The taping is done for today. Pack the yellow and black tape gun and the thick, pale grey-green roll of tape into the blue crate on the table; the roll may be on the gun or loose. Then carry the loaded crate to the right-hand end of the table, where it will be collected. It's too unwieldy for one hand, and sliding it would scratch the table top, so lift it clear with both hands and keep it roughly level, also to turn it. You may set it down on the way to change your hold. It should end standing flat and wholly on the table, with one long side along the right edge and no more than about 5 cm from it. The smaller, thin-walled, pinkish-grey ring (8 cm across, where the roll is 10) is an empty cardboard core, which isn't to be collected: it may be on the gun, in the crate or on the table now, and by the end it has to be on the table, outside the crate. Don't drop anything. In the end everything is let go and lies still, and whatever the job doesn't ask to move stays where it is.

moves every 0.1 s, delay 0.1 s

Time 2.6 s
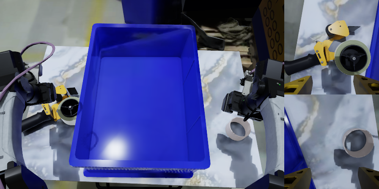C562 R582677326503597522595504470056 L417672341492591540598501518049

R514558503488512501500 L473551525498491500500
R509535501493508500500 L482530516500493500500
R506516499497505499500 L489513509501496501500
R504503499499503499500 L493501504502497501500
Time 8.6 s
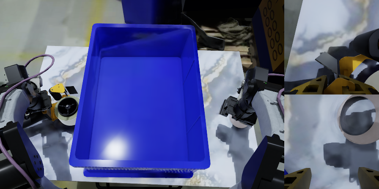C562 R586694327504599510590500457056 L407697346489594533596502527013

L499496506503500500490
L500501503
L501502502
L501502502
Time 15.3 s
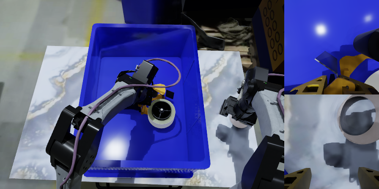C562 R586694327504599510590500457056 L501701355507592538597502476017

L500501499499500500527
L497502496
L496503495497500502500
L496503495498500502500
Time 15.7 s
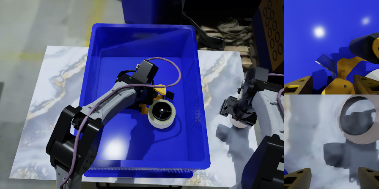C562 R586694327504599510590500457056 L502701356509591540597500476048

L497503495
L498502496
R509500511499499500500 L494487491496500504500
R517500523 L490471487494499505500
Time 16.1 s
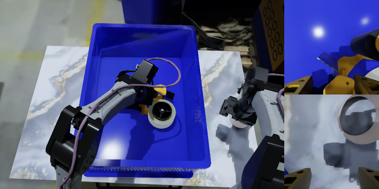C562 R586694328504599510590500457056 L502701356508592538597501476048

R524501535 L486453489496499505500
R526501537500500500500 L483443491500499504500
R516500523 L467438487502498504500
R506500507 L454438485502497504500
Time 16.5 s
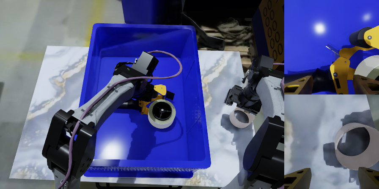C562 R594694340505599511590500456056 L499688354506593536597502477048

R499500496 L444440483502496504500
R499500495 L442441485503497504500
R499500496 L443445488504497502500
R499500497 L444448491506498501500
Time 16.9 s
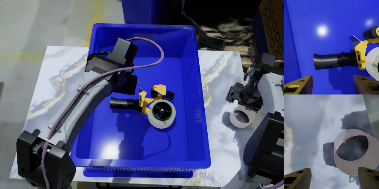C562 R595695341505599510590500456056 L483668350503592540598504483048

R500500497 L445461494506497499500
L448472495506497497500
L451495491502495497500
L452515485498493497500
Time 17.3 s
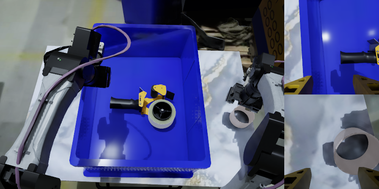C562 R595695340504599509590500457056 L463654349500588547600504493048

L472520488496497498500
L490513497
L503503504501503499500
L506501504502503499500
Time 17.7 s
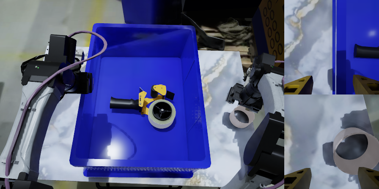C562 R595695340504599509590500457056 L451658344498590544600502500048

L506501504502503500500
L505501504502503500500
L505502503
L503502502
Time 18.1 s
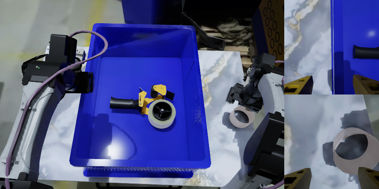C562 R595695340504599509590500457056 L452658345499589545600502498048

L502502501
hold
hold
hold
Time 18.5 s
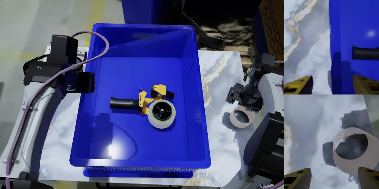C562 R595695340504599509590500457056 L453658346500589545600502497048

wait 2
R502510507504500499500
R503521512506500498500
R502531509505500498500
R502535509504500498500
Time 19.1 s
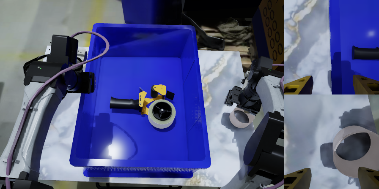C562 R594699339504600509590500457056 L453659346500589545600502497048

R502532509
R502530508502500499500
R501528506500500500500
R500527503499500501500
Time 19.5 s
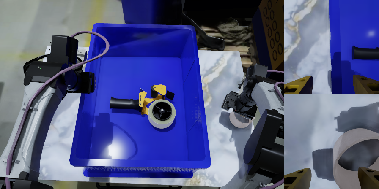C562 R594707339505599510590500457056 L453659346500589545600502497048

R500520503
R500515503
R500510504
R500509503
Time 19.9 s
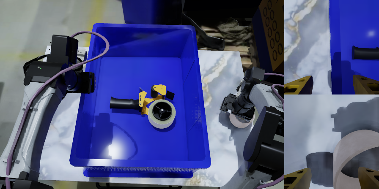C562 R594711339505599510590500457056 L453659346500589545600502497048

R500509502
R500509502
R500508502
R499505501
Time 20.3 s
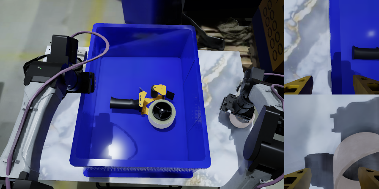C562 R594712339505599510590500457056 L453659346500589545600502497048

hold
hold
hold
hold
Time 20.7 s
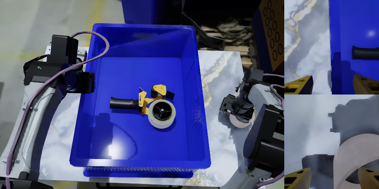C562 R594713339504599509590500457056 L453659346500589545600502497048

hold
R500499500500500500494
R500499500500500500494
R500499500500500500488
R500499500500500500488
R500499500500500500488
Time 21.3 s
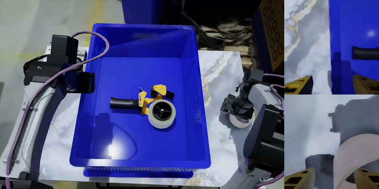C562 R594713339504599509590500457044 L453659346500589545600502497048

R500499500500500500488
R500499500500500500488
R500499500500500500488
R500499500500500500488
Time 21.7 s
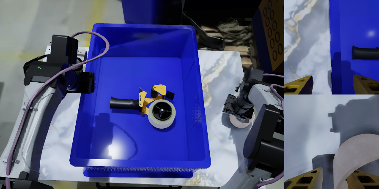C562 R594713339504599509590500457026 L453659346500589545600502497048

R500499500500500500488
R500499501500500500490
R500499501500500500492
R501499501500500500494
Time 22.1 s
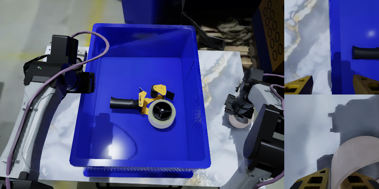C562 R594713339504599509590500457008 L453659346500589545600502497048

R501499501500500500495
R501499502500500500495
hold
hold
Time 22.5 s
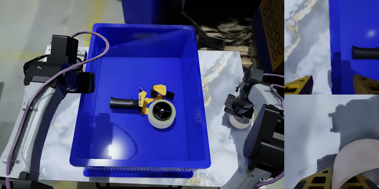C562 R594713339504599510590500457005 L453659346500589545600502497048

R500501500500500500504
R500502499
R497493492497500501500
R495484486494500502500
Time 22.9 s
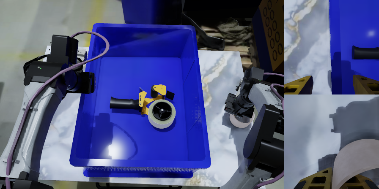C562 R595712340505599510590500457005 L453659346500589545600502497048

R498471494497500501500
R502459505503500499500
R503465507505500498500
R501474503504500498500
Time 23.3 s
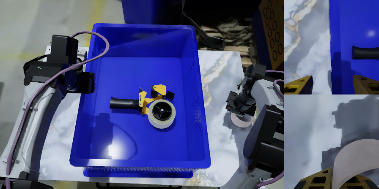C562 R595707340503600507590500457005 L453659346500589545600502497048

R499484498
R499488498
R500489499
R501488500
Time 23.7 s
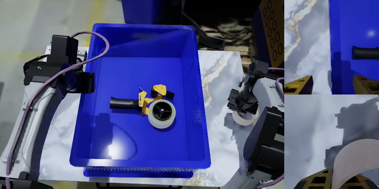C562 R594705339504600507590500457005 L453659346500589545600502497048

R501489501503500499500
R501492501
R500496501
hold
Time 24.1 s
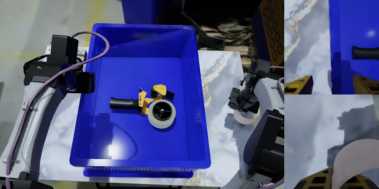C562 R595702340505599510590500457005 L453659346500589545600502497048

hold
hold
R494484490496497502500
R487466481493493503500
R477444481496491502500
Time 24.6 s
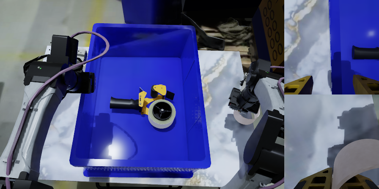C562 R594700339504600508591500458005 L453659346500589545600502497048

R470430483500490501500
R459429484502489500500
R452434483502489500500
R448444482501490500500
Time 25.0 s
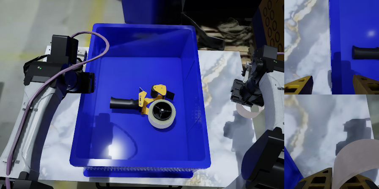C562 R586677337504599513594500467005 L453659346500589545600502497048

R446449481501492499500
R444454483502494498500
R442456484504495497500
R439462485506496497500
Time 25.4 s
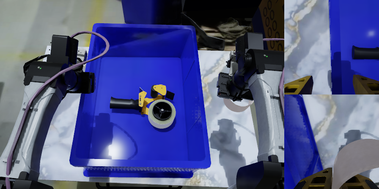C562 R567659333503598520598501480005 L453659346500589545600502497048

R437466487508497497500
R431479489507497498500
R427488492507497499500
R425506492505497501500
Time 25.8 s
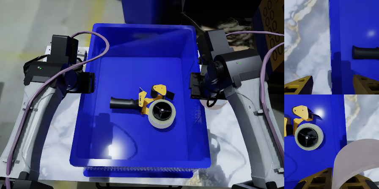C562 R543648328501596529600501492005 L453659346500589545600502497048

R425518493504498503500
R429535497503499504500
R430547500502500504500
R435558503502500505500
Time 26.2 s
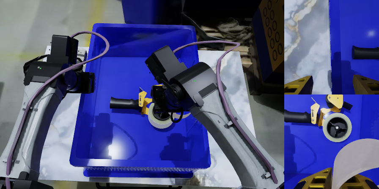C562 R519652321495595530600504502005 L453659346500589545600502497048

R438564506502501506500
R446572504500502505500
R450575502498502504500
R459580497493501500500
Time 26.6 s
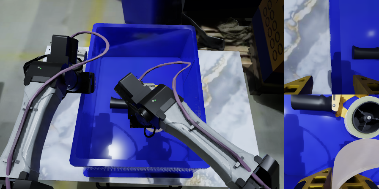C562 R502672317493596526600506505005 L453659346500589545600502497048

R467584493489501497500
R475575499490502496500
R480565504491503496500
R487548505495502498500
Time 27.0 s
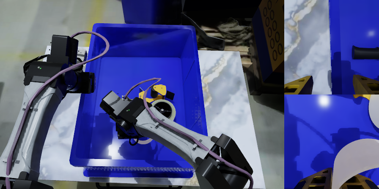C562 R494695315498599515600502504005 L453659346500589545600502497048

R491537503497501499500
R496529501
R501529497498501498500
R504527495497501497500
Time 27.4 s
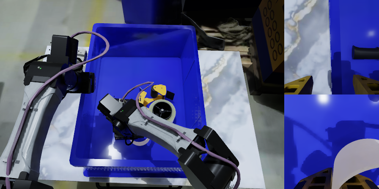C562 R491703316498599513600502504005 L453659346500589545600502497048

R503522496497501497500
R502518497498501497500
R502516497498500497500
R502517497498500497500
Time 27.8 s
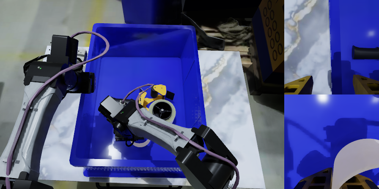C562 R492705316498599512600501503005 L453659346500589545600502497048

R502516497498500497500
R503515497498500497500
R502509498
R500503499
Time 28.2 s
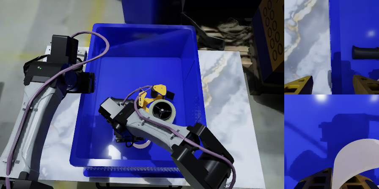C562 R492709315500599511600499503005 L453659346500589545600502497048

hold
hold
hold
hold
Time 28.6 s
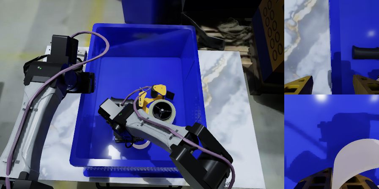C562 R492709315500599511600500503005 L453659346500589545600502497048

hold
R501499500500500500540
R501499500500500500540
R501499500500500500537
R501499500500500500513
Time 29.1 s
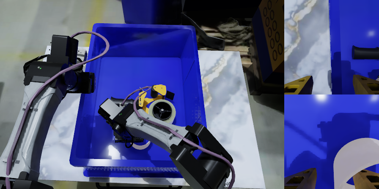C562 R492709315500599511600500503046 L453659346500589545600502497048

R501499500500500500507
hold
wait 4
R507481498499500497500
R513463495498499494500
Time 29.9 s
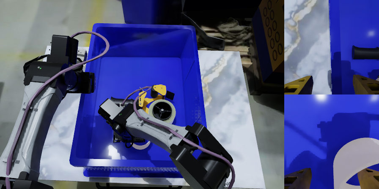C562 R492709315500599510600499503055 L453659346500589545600502497048

R517445500502497494500
R517432506507494496500
R531427512509494498500
R543428517510494497500
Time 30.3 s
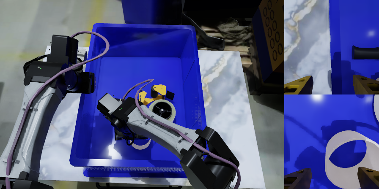C562 R495696315504599513600495506055 L453659346500589545600502497048

R555432522510496497500
R558434524510495497500
R556436525511494498500
R554437527512493499500
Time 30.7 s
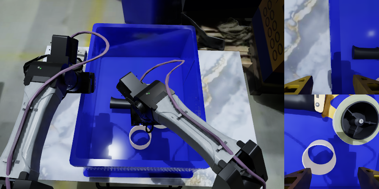C562 R511677323505597523600494505055 L453659346500589545600502497048

R553441532514494501500
R553444536516495503500
R554458537517497505500
R552469536517498506500
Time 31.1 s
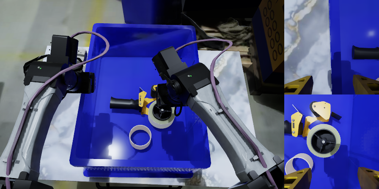C562 R531661333504594534600494503056 L453659346500589545600502497048

R549491526512501506500
R547510516507503505500
R527511509504500504500
R508501509505497503500
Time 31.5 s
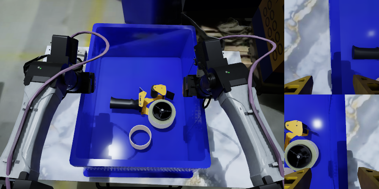C562 R551662339505592538600497494056 L453659346500589545600502497048

R494489511508495503500
R491487510508495503500
R492489508506496503500
R492489507506497503500
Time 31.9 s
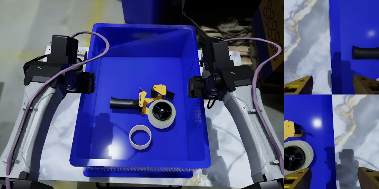C562 R553663340504592539600498494056 L453659346500589545600502497048

R494490506505498502500
R496492505504498502500
R498495503
R499496502
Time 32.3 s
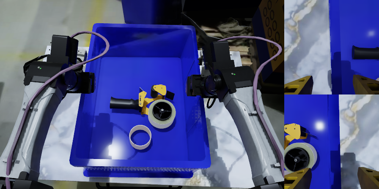C562 R552661341502590543600500497056 L453659346500589545600502497048

R500497501
R501498501
R501498501
hold
hold
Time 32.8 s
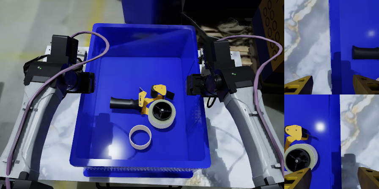C562 R551661341501590544600500497056 L453659346500589545600502497048

hold
hold
hold
R501511510502500500508 L503510510502500499516
R502522520504500500508 L507520520504500499516
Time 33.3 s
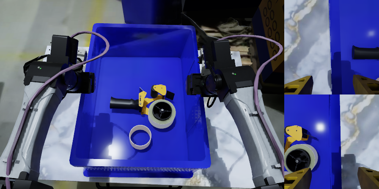C562 R551660342501590544600500497057 L453659346500589545600502497051

R502531522503500500505 L507528523503500499510
R502538519 L505530523
R502538514497500499500 L502530520500499500500
R502537509495500499500 L501529514499499500500
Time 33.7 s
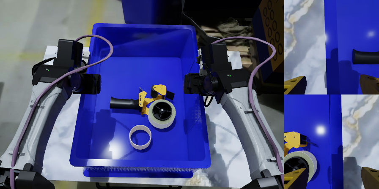C562 R551666346501588547600500497063 L455666349500589546600502496064

R502528505496500500500 L500520511
R502521502496500500500 L500513508
R501516501497500500500 L500507508
R501514501 L500506507
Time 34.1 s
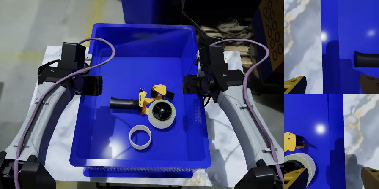C562 R552671348501589546600500497063 L455671350500589545600502496064

R501515500497500499500 L500507506
R501515500497500499500 L500506504
R501514499496500499500 L500505502
R501510499 L500502501
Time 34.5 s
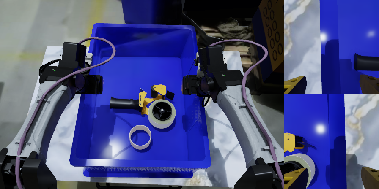C562 R552673348501589545600500497063 L455672352500589545600501497064

R500504499
hold
hold
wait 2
R500499499500500500460 L500500500500500500460
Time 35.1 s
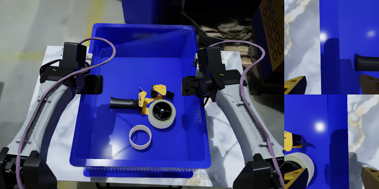C562 R552674348501590543600500498063 L455672352500589545600501497064

R500500499500500500460 L500500500500500500460
R500499499500500500460 L500500500500500500460
R500499499500500501475 L500500500500500500476
R499499499500500501485 L501500500500500500486
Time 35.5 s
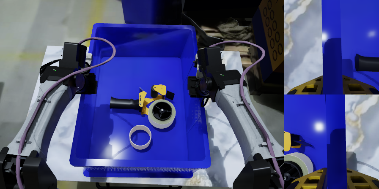C562 R552675348501590543600501496015 L454672352499589545600502497014

R501499499501499498486 L501499500500500499487
R501499499501499497486 L501500500500500499487
R501499499501499497486 L501499500500500499487
hold
hold
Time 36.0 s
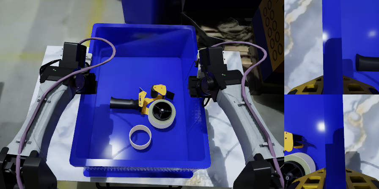C562 R552675348499590543600503496014 L454672352499589545600502497014

R501485500 L501485500
R502471500 L501471500
R502458500 L501458500
R502448500 L502444502503500499490
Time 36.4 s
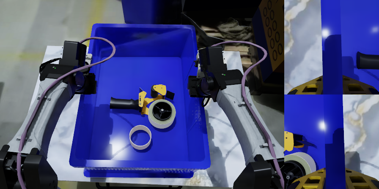C562 R552673347500591542600502496014 L454673351499591540600503497014

R503453502503499498490 L503445505508500499490
R502461504505500499490 L502448508512501499490
R501470506506500500490 L501455510514501500490
R501474508507500500490 L501458511515501500490
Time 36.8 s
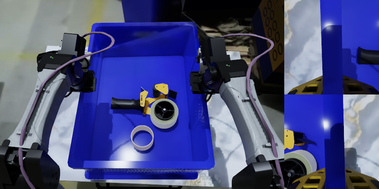C562 R552667346501593538600500497014 L454669349500595532600501498014

R500473509507500500490 L501457514516501500490
R500473511508500500490 L501457516517501500490
R500474511509500500490 L501458516517501500490
R500479510508500500490 L501463515516501500490
